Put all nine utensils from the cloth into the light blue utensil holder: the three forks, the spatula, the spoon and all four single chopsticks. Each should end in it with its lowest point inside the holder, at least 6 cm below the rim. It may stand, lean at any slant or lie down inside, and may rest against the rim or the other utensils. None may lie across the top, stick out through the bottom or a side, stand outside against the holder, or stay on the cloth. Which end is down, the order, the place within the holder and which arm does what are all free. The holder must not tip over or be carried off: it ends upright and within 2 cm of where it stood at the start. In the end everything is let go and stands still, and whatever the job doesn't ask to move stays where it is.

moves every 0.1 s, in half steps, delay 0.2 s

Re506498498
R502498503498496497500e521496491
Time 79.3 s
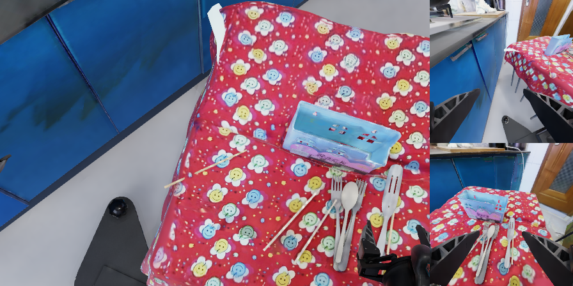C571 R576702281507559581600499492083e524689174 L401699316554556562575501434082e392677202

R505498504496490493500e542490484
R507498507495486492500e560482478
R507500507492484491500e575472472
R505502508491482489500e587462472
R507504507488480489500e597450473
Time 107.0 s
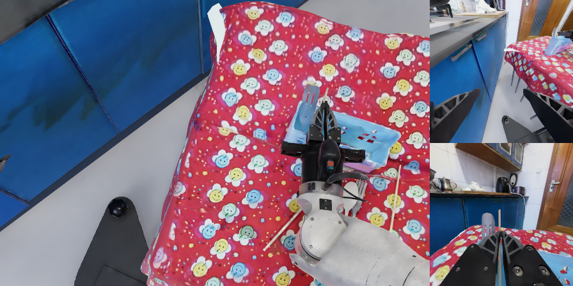C571 R551705338510509599599499490003e581638240 L401699316554556562575501434082e392677202

R503508501
hold
hold
hold
hold
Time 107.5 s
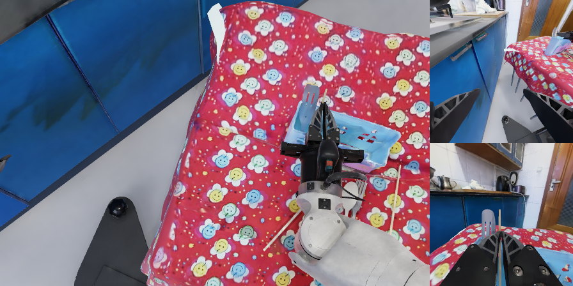C571 R551707339510510599599498490003e581640238 L401699316554556562575501434082e392677202

R501500497500500500528
R499498496500500500528
R496490483498500501519
R495482470496500501500
R493466449482500502500e535464444
R491456434470498505500e543446419
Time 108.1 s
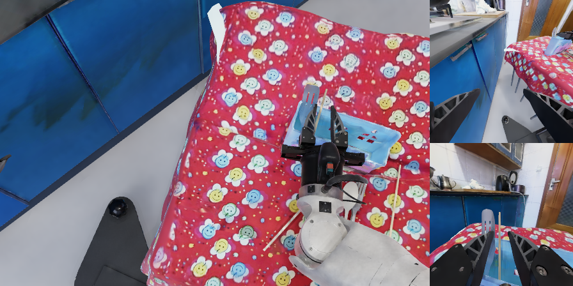C571 R551706336511512599599498490030e583639235 L401699316554556562575501434082e392677202

R486442431468498506500
R483438427467498505500
R483446434468498506500
R485450448470500505500
R491466475485500503500
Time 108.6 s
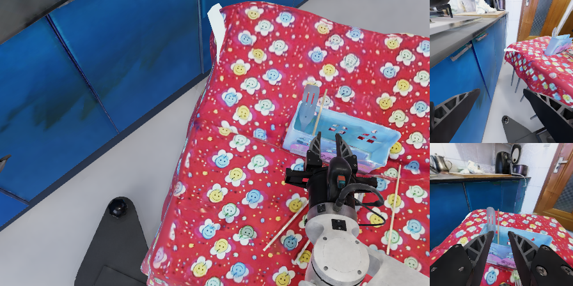C571 R550697318510541591599498490030e591627217 L401699316554556562575501434082e392677202

R494476499
R498496501
R496496501
R496496501
hold
hold
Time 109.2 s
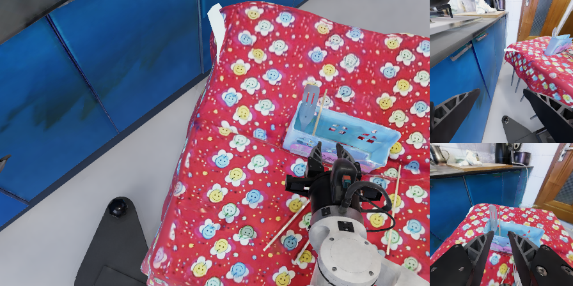C571 R549692313509550586600499490030e592623209 L401699316554556562575501434082e392677202

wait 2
R504504499497502499500e501500502
R514518500492506503500e500502507
R527532504486514504500e499506517
R538548504480522506500e497510528
R540558500476526506500e496514534
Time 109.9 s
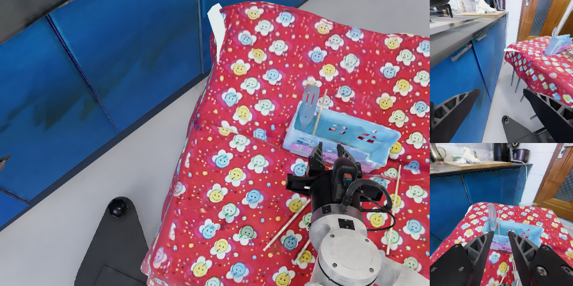C571 R550694313511553584599500487030e592623211 L401699316554556562575501434082e392677202

R541568493472530509500e494518538
R533572488468532514500e491522542
R521574481465534516500e490524543
R509570477463534517500e486530545
R491568472463530520500e486532540
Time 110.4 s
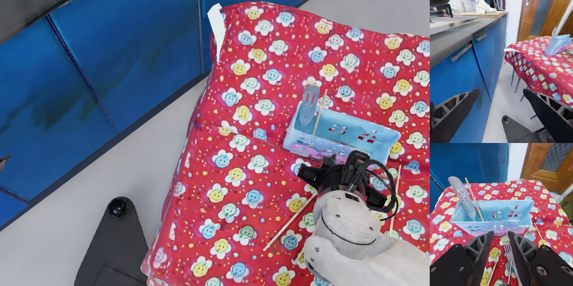C571 R559711311525574562592502461030e590627220 L401699316554556562575501434082e392677202

R478562469465528520500e484534537
R468554466467526522500e483532533
R462544467469522522500e484530527
R465532475476518518500e487526520
R470524479481514515500e489522517
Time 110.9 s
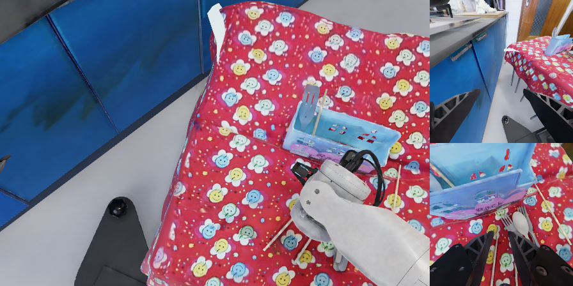C571 R554726302521594528579501438030e587634229 L401699316554556562575501434082e392677202

R481514486488508508500e494514509
R495506496495504503500e498506504
R497504499
hold
hold
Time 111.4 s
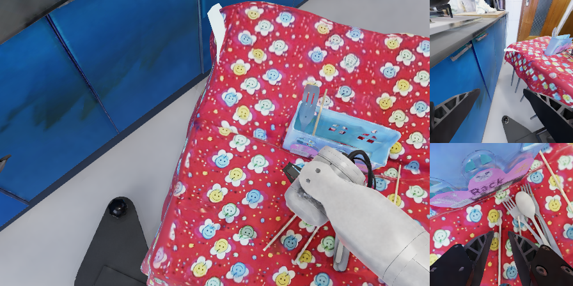C571 R549730299515598515573500432030e585638232 L401699316554556562575501434082e392677202

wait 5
R500504500500500500492
R502508499500502500492
R501510497
R502508499
R502510499
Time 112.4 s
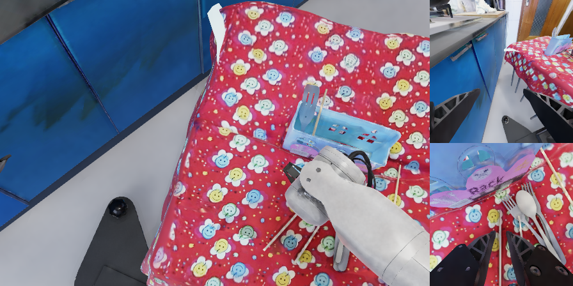C571 R548731299514598515572500431023e584639233 L401699316554556562575501434082e392677202

R502510499
R501512497
R502510499
R502510499
R502510499
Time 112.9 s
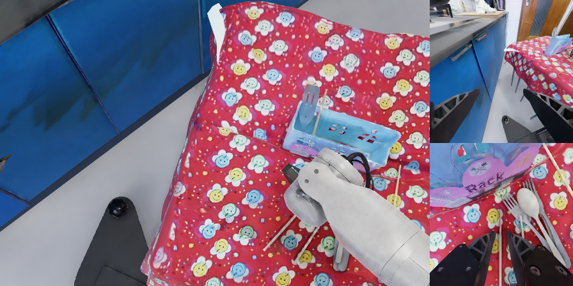C571 R548734299514598515572500431022e584640233 L401699316554556562575501434082e392677202

R503512498
R503510498
R502508499
R502508499
R502508499
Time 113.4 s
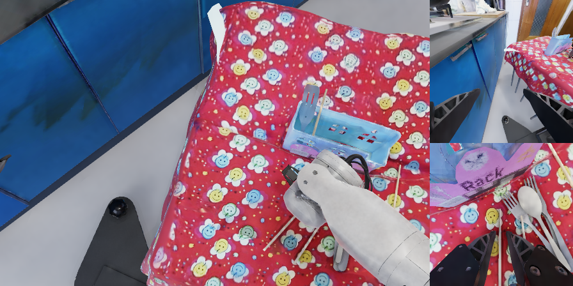C571 R548736299514598515572500431022e584640233 L401699316554556562575501434082e392677202

R502506499
R502506499
R502506499
R502504499
R500500500
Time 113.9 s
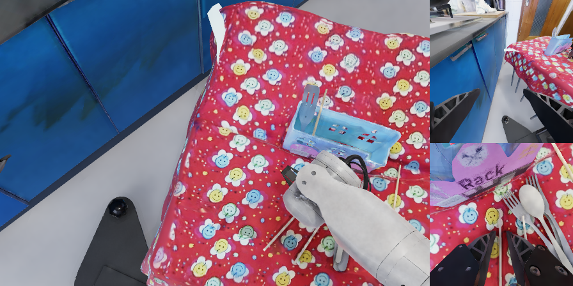C571 R548737299514598515572500431022e583641234 L401699316554556562575501434082e392677202

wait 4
R502500499500500500478
R502500499500500500478
R502500499500500500491
hold
hold
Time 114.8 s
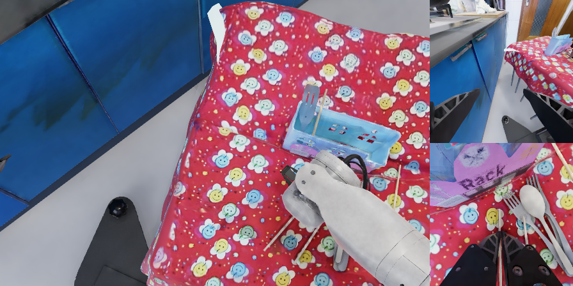C571 R548737299514598515572500431003e583641234 L401699316554556562575501434082e392677202

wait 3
R500486500
R498472501500502500498
R498452508506498494498
R497440514512494490498
R497438517521488484498
R498440518527484480498
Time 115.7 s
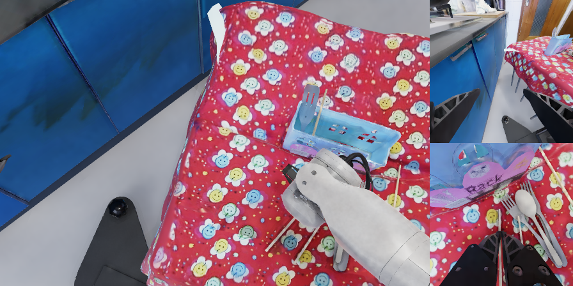C571 R549731299517597517573499431003e584639233 L401699316554556562575501434082e392677202

R495442515527482480498
R497442517527482480498
R497442521527484480498e505470497
R497444521528484481498e505470497
R501442523528482481498
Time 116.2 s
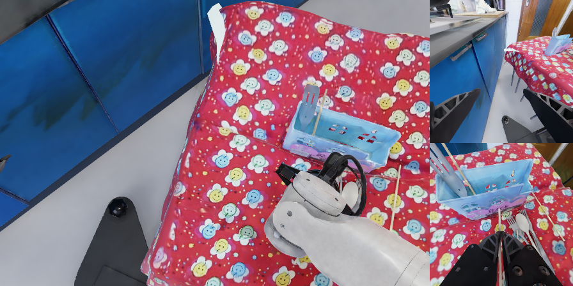C571 R549716304530586542581500442003e587634229 L401699316554556562575501434082e392677202

R501444521530484483498
R502444525531484485498
R500446526531484485498
R503444529531484485498
R501446528530482488498
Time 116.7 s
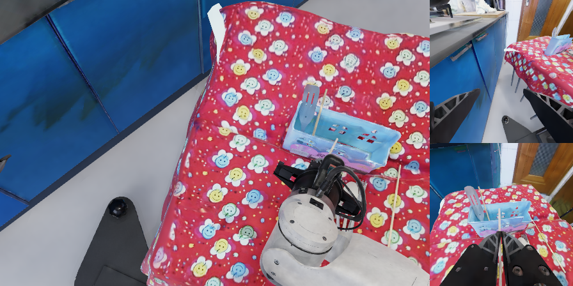C571 R550702310534565568589500455003e588630226 L401699316554556562575501434082e392677202

R504444531533484488498
R505444533533484488498
R504446536531484489498
R510444537532486491498
R512444540535484491498
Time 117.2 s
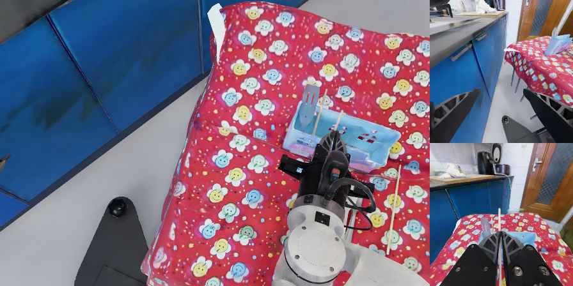C571 R551687319528537588595500470003e590629221 L401699316554556562575501434082e392677202

R515446541535484491498
R516448542533486493498
R516448542532486494498
R512456537527488494498
R514464532522492497498
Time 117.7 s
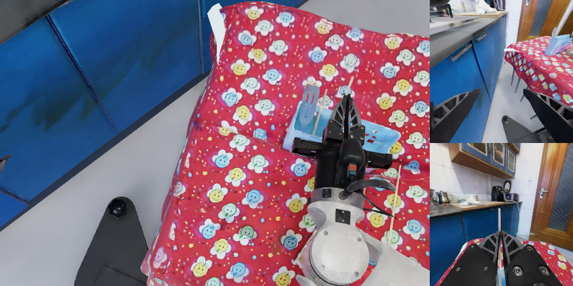C571 R553672329515506599599501485003e591629217 L401699316554556562575501434082e392677202

R505480518512496500498
R502494506
hold
hold
R501496502
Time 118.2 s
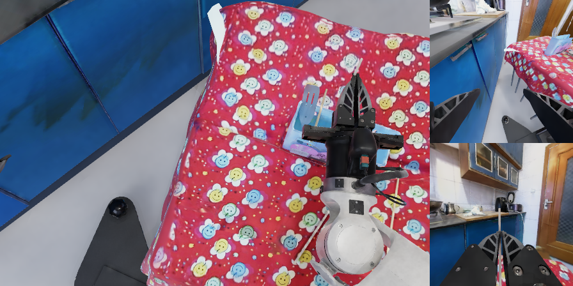C571 R554667334510494599599500490003e590629218 L401699316554556562575501434082e392677202

R501496502
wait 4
R499528506496500501498e497504514
R498598516485500503498e487514549
R498670518476500504498e473528582
R496696512474500500498e460536596
R496672505478498495498e456536586
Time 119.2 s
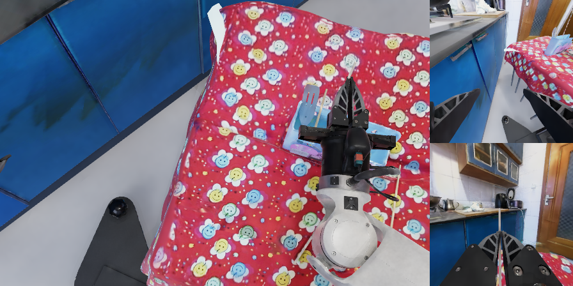C571 R554679337510499599599502490003e589631224 L401699316554556562575501434082e392677202

R499610503487498494498e467526555
R503546501495500496498e485512522
R502510499
hold
hold
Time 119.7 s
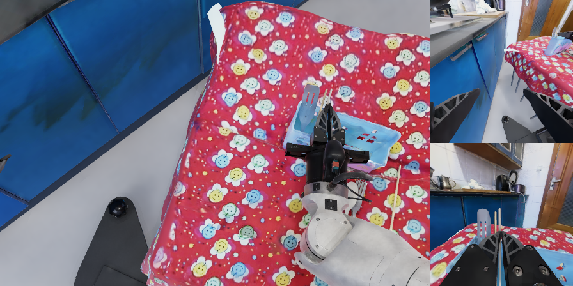C571 R553707338510511599600499490003e581637240 L401699316554556562575501434082e392677202

hold
R499500496499500498528
R499498496499500498528
R499488484497498499519
R497480471496500501500e524492460
